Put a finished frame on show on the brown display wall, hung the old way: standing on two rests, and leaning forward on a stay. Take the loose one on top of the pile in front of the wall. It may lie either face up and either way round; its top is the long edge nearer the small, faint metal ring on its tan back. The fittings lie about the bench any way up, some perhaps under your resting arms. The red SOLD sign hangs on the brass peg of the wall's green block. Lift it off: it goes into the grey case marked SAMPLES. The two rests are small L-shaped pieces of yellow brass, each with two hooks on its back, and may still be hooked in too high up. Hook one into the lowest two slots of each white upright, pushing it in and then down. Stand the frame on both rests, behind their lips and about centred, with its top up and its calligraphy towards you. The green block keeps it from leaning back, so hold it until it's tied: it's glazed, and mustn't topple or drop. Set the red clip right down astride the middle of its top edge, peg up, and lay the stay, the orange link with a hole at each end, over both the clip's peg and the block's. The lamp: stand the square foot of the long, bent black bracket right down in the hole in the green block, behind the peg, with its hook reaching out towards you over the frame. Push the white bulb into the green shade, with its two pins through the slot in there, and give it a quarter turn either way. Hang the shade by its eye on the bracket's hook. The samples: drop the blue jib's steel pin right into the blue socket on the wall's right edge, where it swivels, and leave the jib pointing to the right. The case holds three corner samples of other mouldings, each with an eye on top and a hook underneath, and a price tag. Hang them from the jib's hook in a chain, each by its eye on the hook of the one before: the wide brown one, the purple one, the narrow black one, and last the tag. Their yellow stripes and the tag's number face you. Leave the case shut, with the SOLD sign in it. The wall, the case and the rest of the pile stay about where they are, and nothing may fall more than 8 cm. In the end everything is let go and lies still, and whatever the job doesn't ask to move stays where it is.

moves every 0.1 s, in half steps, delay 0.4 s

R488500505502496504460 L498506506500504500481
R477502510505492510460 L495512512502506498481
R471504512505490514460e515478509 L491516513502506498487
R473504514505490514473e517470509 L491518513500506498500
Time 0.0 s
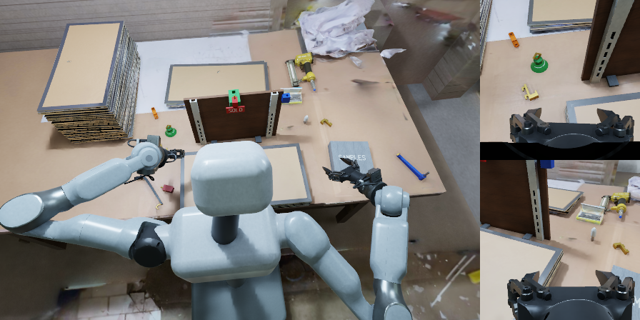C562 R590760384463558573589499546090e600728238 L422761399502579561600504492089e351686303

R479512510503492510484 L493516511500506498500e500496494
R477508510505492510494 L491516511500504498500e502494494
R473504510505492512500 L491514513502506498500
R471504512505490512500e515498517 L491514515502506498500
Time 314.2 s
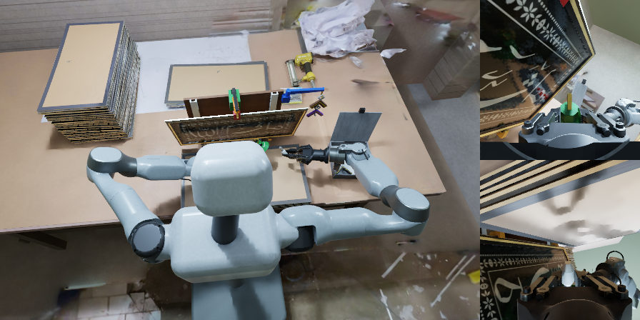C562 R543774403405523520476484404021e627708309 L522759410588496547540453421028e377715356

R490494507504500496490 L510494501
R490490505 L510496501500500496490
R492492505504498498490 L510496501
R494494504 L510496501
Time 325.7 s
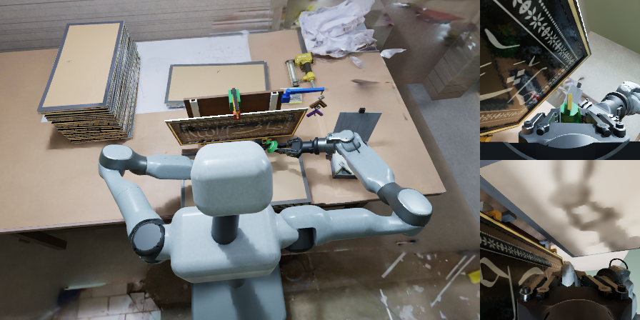C562 R531768405409538517479494402020e627708309 L531759409588493547537450422028e384719361

R498502494
R498502494
R498502494
R498502494
R498502496
R498500496
R500500498
hold
hold
L500496502
L500496502
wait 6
R498496502
R500494504
R496492504
R494492504
R492490503
R490490503
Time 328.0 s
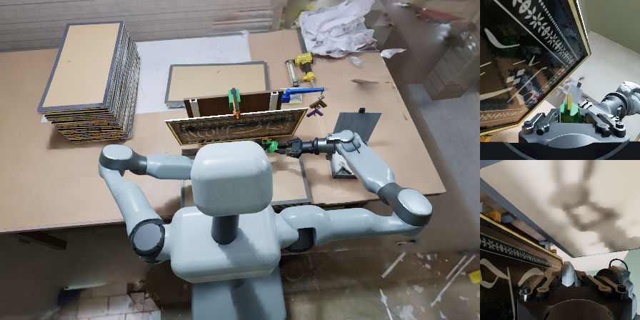C562 R531768405409538517479494402020e627708309 L531758409588493547537450422028e384719361

R488488503
R488486503 L500504498
R488486501 L502504496
R488488501 L502504494
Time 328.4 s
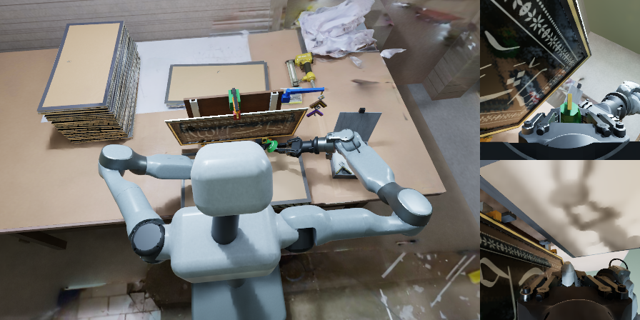C562 R531768405409538517479493403020e627708309 L531758410588492547537450422028e384719361

R488490501 L502506494
R490490499 L504506494
R490490499 L504506494
R490490499 L504506494
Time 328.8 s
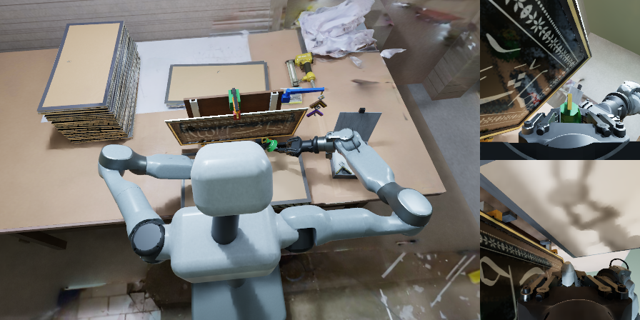C562 R531768406410539517478493403020e627708309 L530758410588492547537450422028e384719361

R490490499 L504506494
R490490499 L504506494
R490488501 L504506494
R492486501 L504506494
R492486503 L504506494
R492486503 L504508494
R492486503 L504508494
R492486503 L503508492
R494488502 L503508492
R494488502 L503510492
R492488503 L503510492
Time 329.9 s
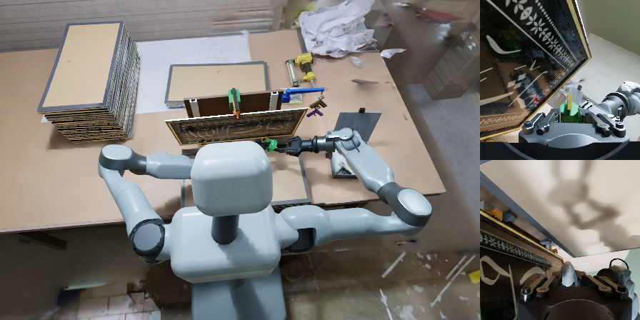C562 R531767406410539517478493403020e627709310 L530757410588492547537450422028e384718361

R492488503 L503510492
R494488502 L503510492
R494488502 L503510492
R492488503496494502490 L503510492
R492488501490488505490 L503510492
R492488505490486507490 L502510494
R492490505490486507490 L502510496
R492490507488486505490 L500508498
R492490507488486505490 L500508498
R493490509496494506490 L500506500
R495492508 L500506500
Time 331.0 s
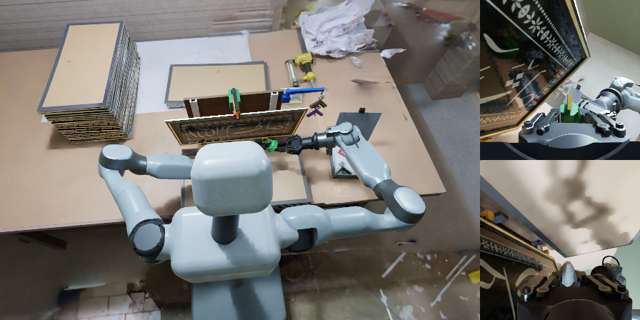C562 R531767405408538507486485402020e626715314 L531757410588492547537450422028e384719361

R500494506 L500504498
R500494506 L500504498
R500494506
R500494506
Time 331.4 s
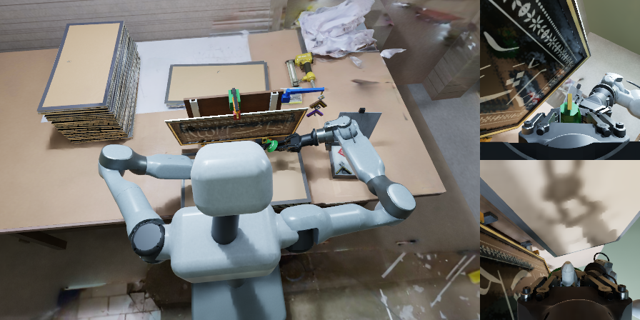C562 R530766405407536498494479402020e624722320 L531758410588492547537450422028e384719361

R500494504
R500494504
R500494504
R500496504512510497490 L500502498492494501490
R500496504522522494490 L500504498486486503490
R504498494523524492490 L503504490482486503490
R505502492523524492490 L505508486480488506490
R505500492523526492490 L505508488480486506490
R505500492521526492490 L505508488480486506490
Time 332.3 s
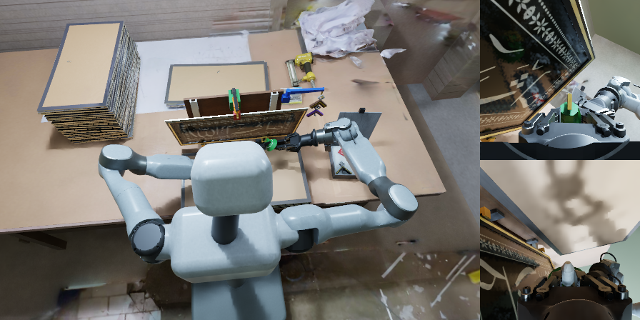C562 R529766407407537506488485402020e625719317 L530758411586494551541448425028e384718361

R505500492523524492490 L505508486480486506490
R504500494523524492490 L503506488480486504490
R504502494523524492490 L503508488480486504490e513510507
R502500494526526494490 L503506490482486505490e515512507
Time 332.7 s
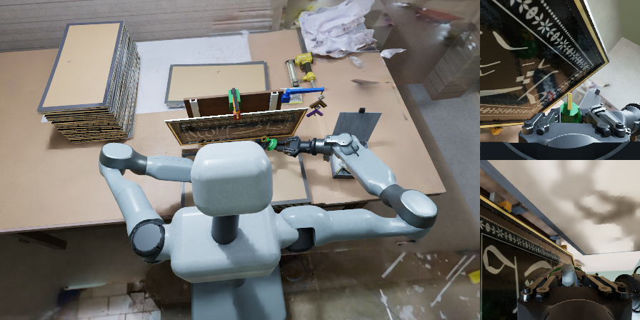C562 R530766408412537530469504405020e627701305 L529758411579503561551441438028e385717362

R502502494524526494490 L503508490480486506490
R502502494524524494490 L503508490480486504490
R502498496524524494490 L503504490482484503490
R500500494524526494490 L501504490480484506490
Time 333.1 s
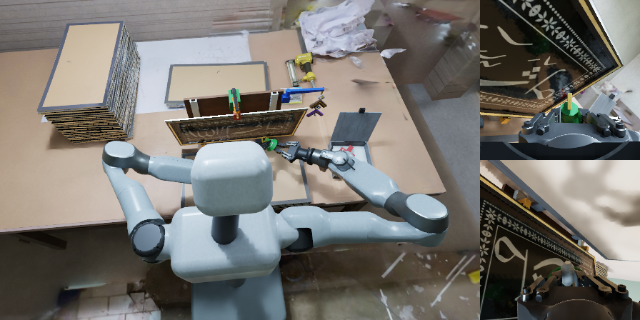C562 R531765409422534552453523415020e625689297 L529758411571513570559435452028e388717364

R500500494514514497490e502510496 L503504492488494503490e510512505
R498502494e502510494 L503504492e498518498
L502502494
L502502496
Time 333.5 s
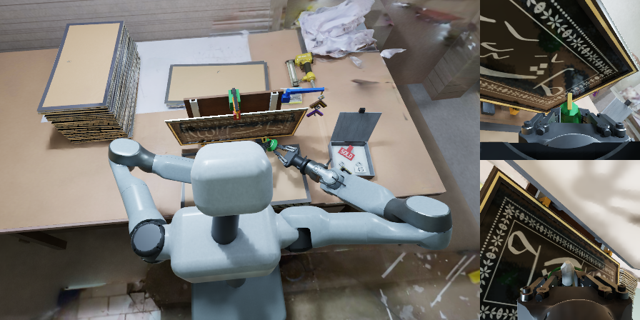C562 R532764409435526571440540431020e624684295 L528759410561524575566432469028e393717367

L502502496
L502502496
L502502496
L502502496
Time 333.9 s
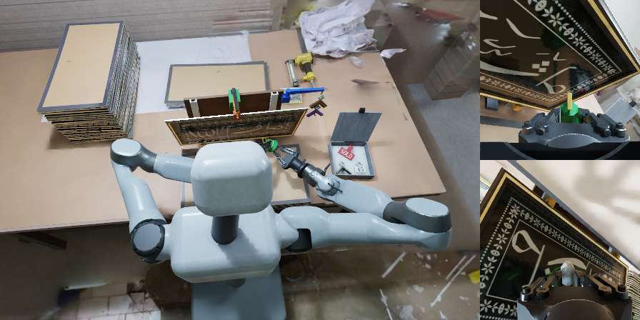C562 R532765409438524575438542434020e624685295 L529760410560527576567432472028e394718367

R500500498 L502502496
R502502498 L502502496
R504506498 L500502496
R508508497
R508510499
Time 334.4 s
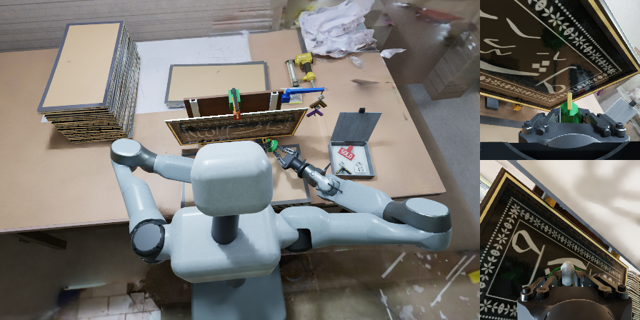C562 R532765408438524575438543434020e624685295 L529760410560527576567432472028e394718367

R510512499
R500500500500500500490
hold
hold
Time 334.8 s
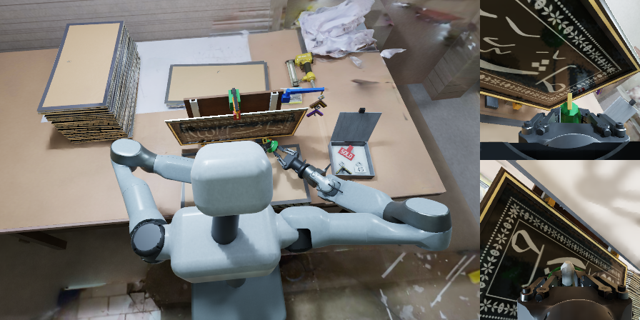C562 R532765408437523574438543434020e624685295 L529760409560528575567432471028e394718367

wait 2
R504504500
R508506497
R508508497
R510510499
R512514499
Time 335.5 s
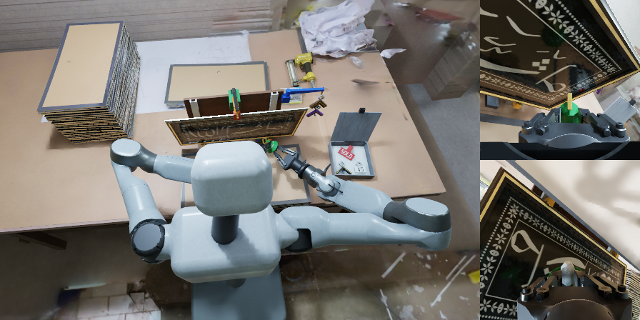C562 R532765408437523574438543434020e624686295 L529760409560528575567432472028e394718367

R512514499
R514516499
R516516499
R516516499e501510492
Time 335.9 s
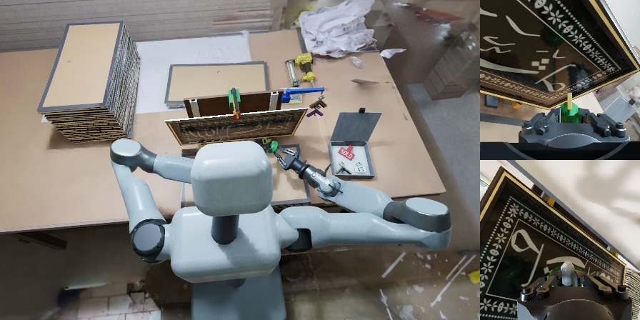C562 R532765408436522574438543434020e624685295 L529760409560528575567431471028e394718367

R500500500500500500490
R500500500 L498498504
L498498504
R502504498
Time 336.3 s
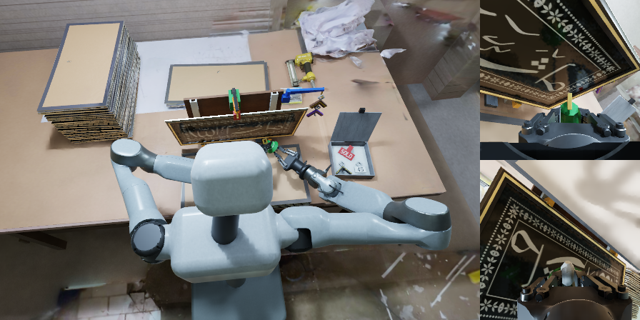C562 R533765407436521574438543434020e624686295 L529760408560528575567432471028e394718367

R502504498
R502504498498500500514
R502504498498500500512
R513502491498502500510
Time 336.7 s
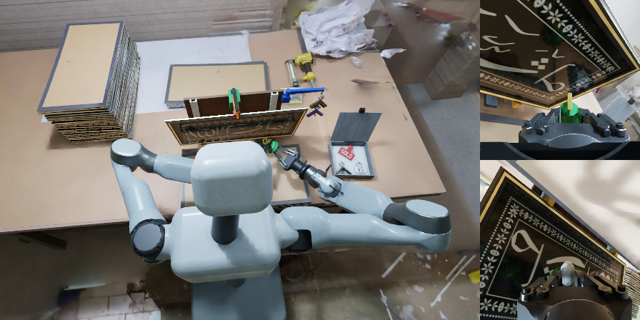C562 R533765407436521574438543434020e624687294 L529760409560528575567431471028e394718367

R523502484 L506496494
R527502482496502500500 L504496496e500518498
R529504482496504500500 L504498496e498520496
R529502484e494490468
R527502482496502500500e493494464
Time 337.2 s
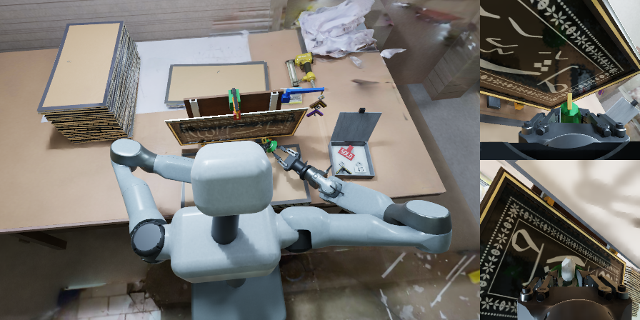C562 R534764406436521574438542434031e624686293 L528760410559528576568432472028e394718367

R519498491
R524500500496508504500
R530500502493510509500
R532500504491510509500
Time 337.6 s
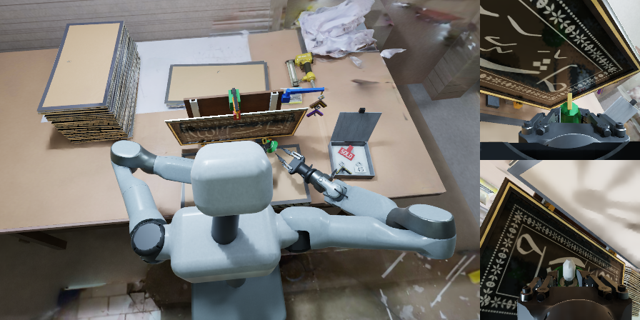C562 R538764402437522574437541434031e622682288 L529760409560528575567432472028e393720367

R534504503489512509500e496504468
R526502502490510507500e497512466
R526496504494508506500
R526496504493510509500
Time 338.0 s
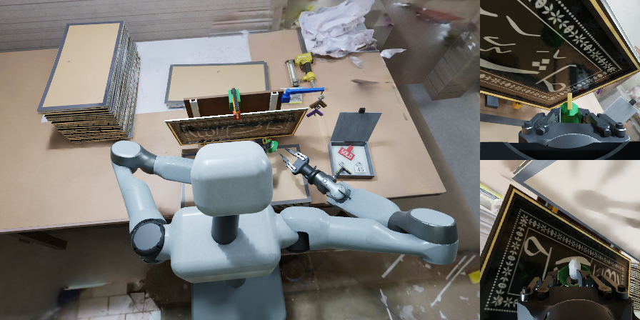C562 R543763402439521577431535436031e621681285 L529760409560528575567432472028e393720366

R533500506491512509500
R532500504491510509500e493508466
R526500502492508507500e495516464
R529494506494510506500 L496494500
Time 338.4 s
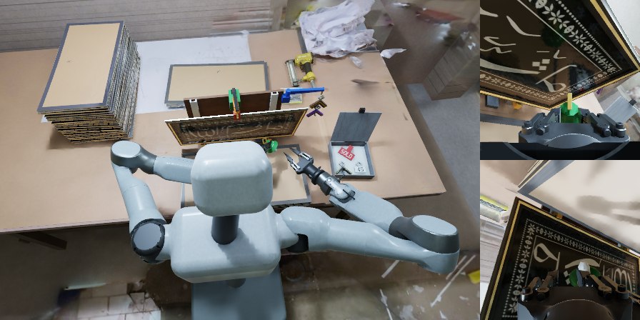C562 R548763403443522579425527439031e620681280 L529760409560528575567432472028e393720366

R528496504491510509500 L490490503
R530500502489512509500 L488488503
R532498504490512507500e492506471 L488486503
R520498500494508504500e494514472 L494488500
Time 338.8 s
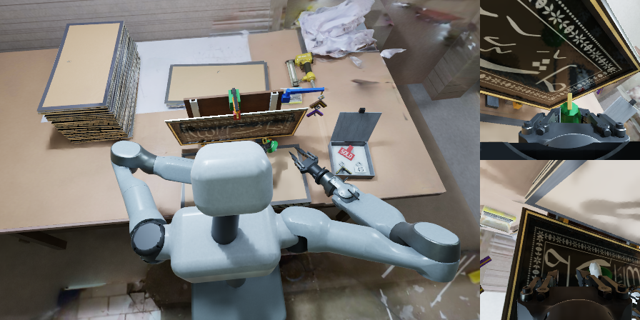C562 R554763404448524582420519443031e619682275 L529760409560528575567432472028e393720366

R522494502494510506500 L492486501
R526498502491514509500 L486482497500504502490
R530498502489514509500 L482476497502504502490
R522498500490512507500 L486478499502504502490
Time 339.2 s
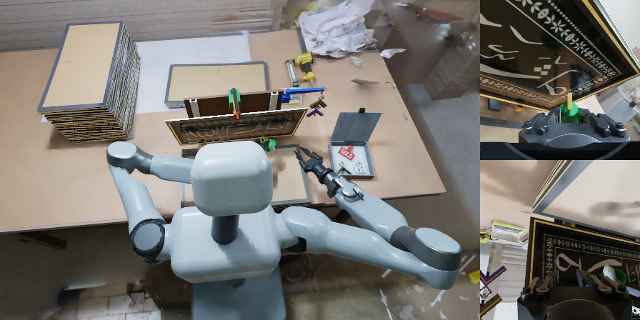C562 R560763404453527584415510449031e618681271 L526758410560528575567432472028e390719365

R524496500490512507500 L493486492502506504490
R526498500489514509500 L493486490504506504490
R530496502489516509500e490500479 L495486486504508504490
R522496502492512507500e493502483 L497490490502508502490
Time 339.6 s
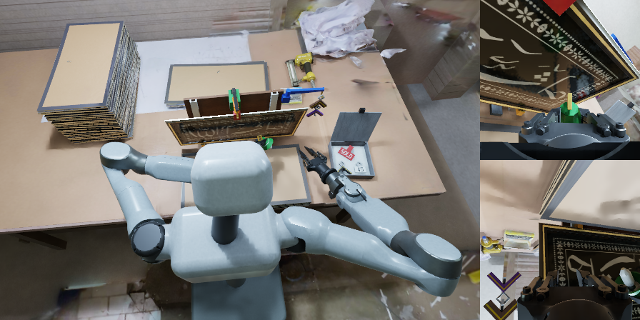C562 R565764405459530586410501457031e616681268 L523755410561528574568433470028e386717363

R522494502492512507500 L495490490502508504490
R526500500489516509500 L493488490504508504490
R530496502489518509500 L493484488504508504490
R518496501492510505500 L495492492502506504490
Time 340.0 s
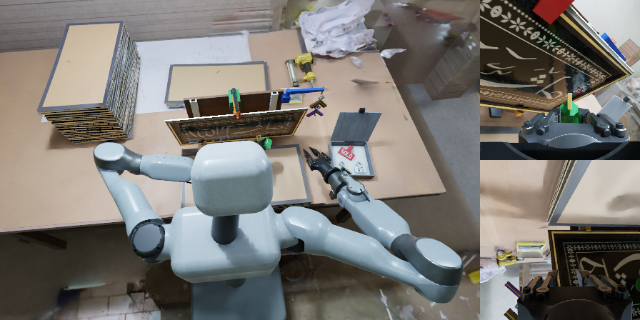C562 R571764405466534588406493467031e615680265 L522752408564528572568436465028e383714361

R518496501492512505500 L495488490502506502490
R526500500487518509500 L493486488504508504490
R524498498487516509500 L493484488504510504490e483474485
R526496500489518509500 L493484488504510504490
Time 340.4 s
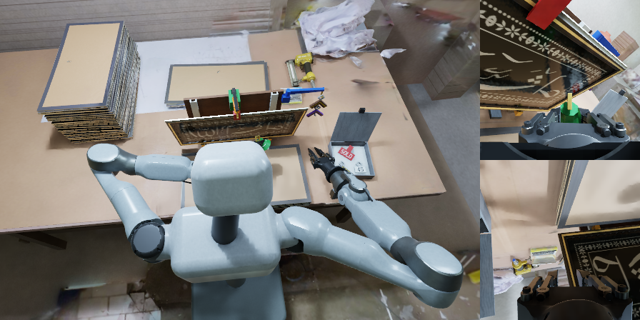C562 R576764405474539588404485478031e613679262 L520750406566529569568439460028e380711358

R528498500487520509500 L491488489504510506490
R522498498488516507500 L493490488504510504490
R524496500488518507500 L491486489504510504490
R526500498485522509500 L489486489504510506490
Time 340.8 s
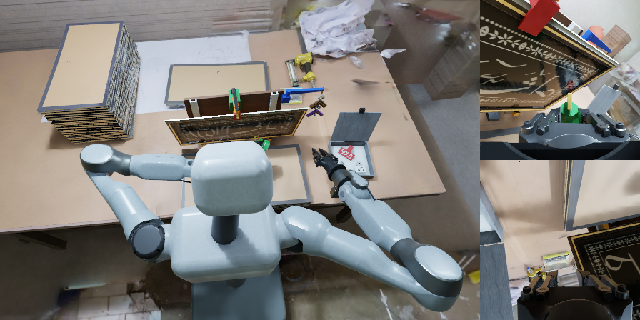C562 R582765404482546587403477492031e612678260 L519748404570529565567441454028e376708356

R518498501488516507500 L491486491504508504490
R518498499486516507500 L491484491504510504490
R522504496483522511500 L491482487506512506490
R514498503490516507500 L492484495504508502490
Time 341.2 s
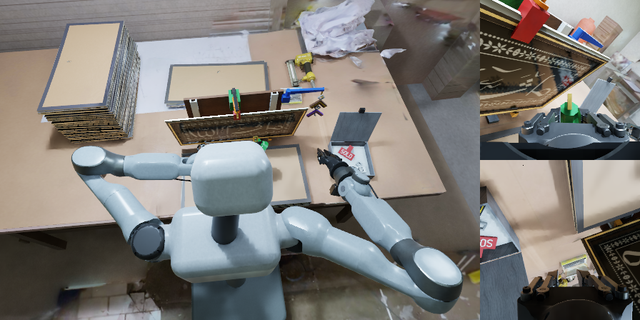C562 R588766403492554584405471509031e611678259 L518745401574529561565446447028e373705352

R514500501488516507500 L493484490504508502490
R520506496483522509500 L489482491506512506490
R514500501490514505500 L494484494504508504490
R512502501488516507500 L492482497504508502490
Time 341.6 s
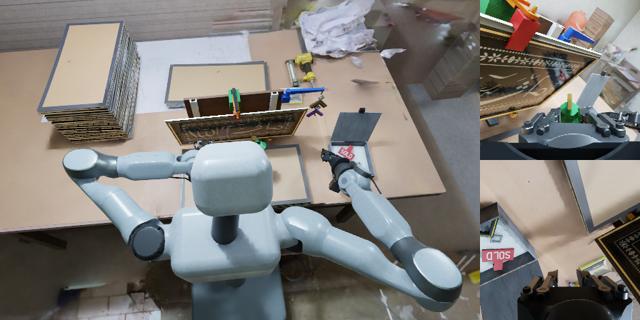C562 R593767402500563578409467526031e611678260 L516742399577530556563450441028e369702348

R520508494483526511500 L489480491506512504490
R518506501483526511500 L486476495508512505490
R518508499481526511500 L487476493508514505490
R518508501481526511500 L488474495508514505490
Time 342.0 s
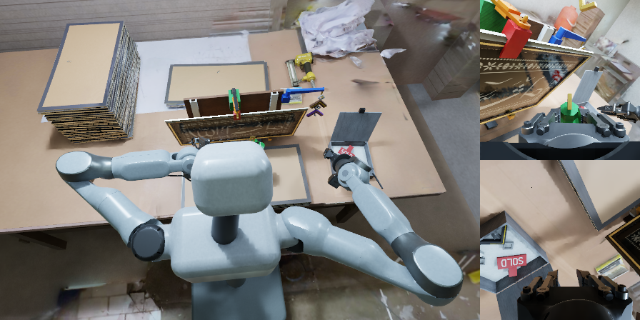C562 R597768400507570571416466542031e613679263 L514740397580531552560453435028e366700344

R516508501483528511500 L486476497508512505490
R514510501483528511500 L488474495508512503490
R512512499483528513500 L488476495508512503490
R514512501485528513500 L486476497508512505490
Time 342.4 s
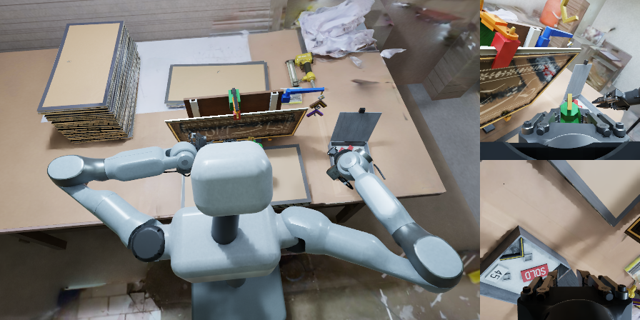C562 R602771398514581557430467563031e617681269 L512736394584532545554459427028e363698340

R514512501485528513500 L486476497508514505490
R514514499485530513500e518530547 L488474499510514505490
R512514499485530513500 L488476501508512505490
R510516501487530515500 L488474499508512503490
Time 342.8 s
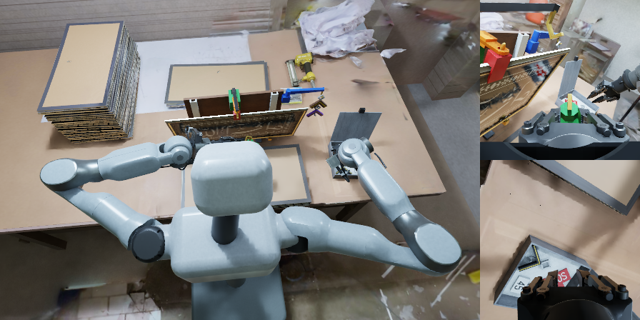C562 R606773395519589542449472581031e621685278 L510731392587533538548466419028e361696336

R512516503487530515500 L488474499508512503490
R516516499487530515500 L488476501508512505490
R514516501489530515500e503500534 L488476501510512505490e501470490
R516518499489532513500e500492530 L488476503510512505490e503466490
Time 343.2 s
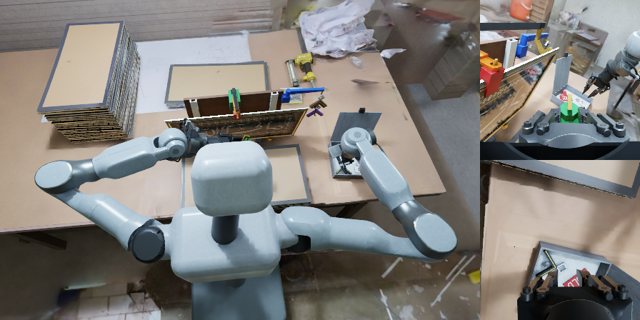C562 R609776393519594527472479594031e624690287 L508727391589534531541473413028e360693333

R522520494489534513500 L488480503509512507490
R520522496491534515500 L490480503509512507490
R520518498493534515500 L490480503508510505490
R520520498493532515500 L490478503508510505490e508464493
